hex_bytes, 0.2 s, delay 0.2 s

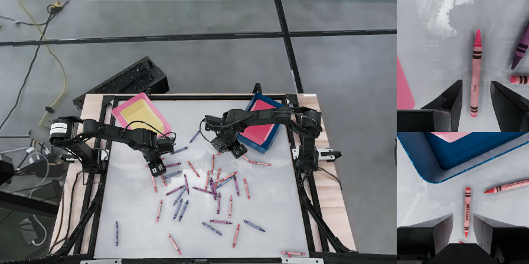R 134 993 396, 0 100 0, 57 0 -82, 26. L -198 1009 321, 0 100 0, 46 0 -89, 25. Camera 1036, 0 91 42, 100 0 0

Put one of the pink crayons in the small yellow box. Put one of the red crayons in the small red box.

7E980C8768027FF7F8B858038028167FA80B803FFF
